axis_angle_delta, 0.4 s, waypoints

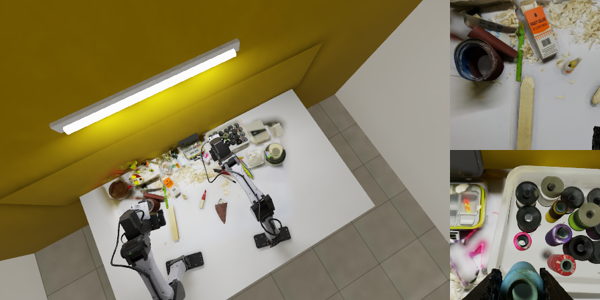R 544 -80 158, 57 10 -81, 22 -97 4, 26. L 277 288 297, 44 -4 -90, 0 -100 4, 94. Camera 205 -34 1314, 26 -7 -96, -27 -96 0

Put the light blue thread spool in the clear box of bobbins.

right position: 0.3 -0.5 -2.0; rotation: 0.51 0.78 -0.36 1.0; gripper: 1.5
left position: 0.0 0.0 0.0
